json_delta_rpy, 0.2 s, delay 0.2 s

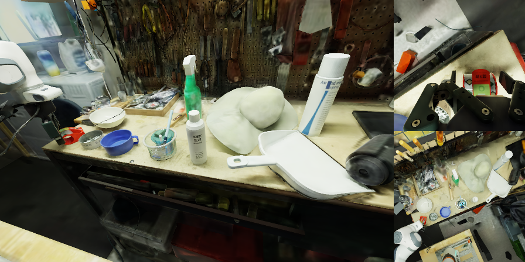R 408 110 23, -2 -1 -100, 59 81 -2, 80. Camera 63 -571 365, 79 27 -55, 27 -96 -8

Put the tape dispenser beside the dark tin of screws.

{"arm": {"position": {"x": 0.4, "y": -0.2, "z": 0.0}, "rotation": {"roll": -0.1, "pitch": 0.0, "yaw": -0.2}}}
